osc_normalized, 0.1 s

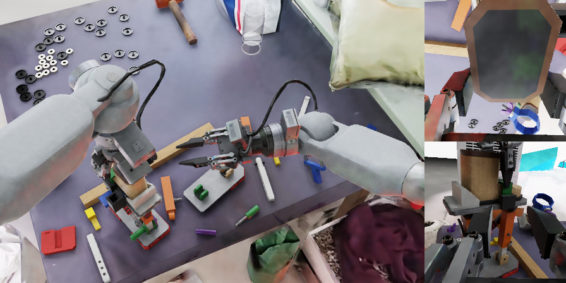R 577 -95 230, 24 97 1, 97 -24 9, 37. L 596 37 238, 18 5 -98, -29 96 0, 58. Camera 107 52 1030, 50 -23 -84, -42 -91 0

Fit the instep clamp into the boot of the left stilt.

[0.009, -0.063, -0.018, -0.114, -0.026, 0.014, 0.30, -0.012, 0.000, 0.035, 0.000, 0.000, 0.000, -0.46]
